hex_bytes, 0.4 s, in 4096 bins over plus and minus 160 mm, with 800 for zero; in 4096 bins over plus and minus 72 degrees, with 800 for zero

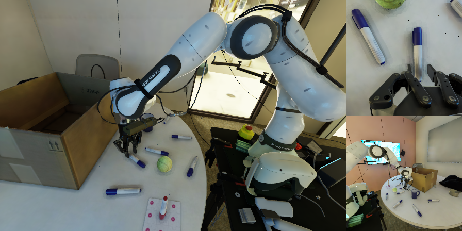R -130 526 465, 15 96 -23, -63 -8 -78, 42. Camera 553, 7 53 85, 99 -14 0

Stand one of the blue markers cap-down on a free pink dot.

8017F98138008007FF857
